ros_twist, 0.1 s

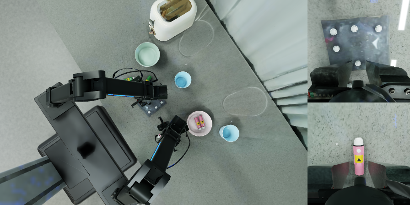R 306 -157 16, -1 0 -100, 20 98 0, 34. L 333 39 17, -1 -1 -100, -100 1 1, 26. Camera 304 -56 1131, 4 5 -100, 82 -58 0

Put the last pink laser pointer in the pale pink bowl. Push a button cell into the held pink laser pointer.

right_twist: {linear: {x: 0.000, y: 0.000, z: 0.000}, angular: {x: 0.00, y: 0.00, z: 0.00}}
right_gripper: {position: 0.034}
left_twist: {linear: {x: 0.000, y: 0.000, z: 0.000}, angular: {x: 0.00, y: 0.00, z: 0.00}}
left_gripper: {position: 0.027}
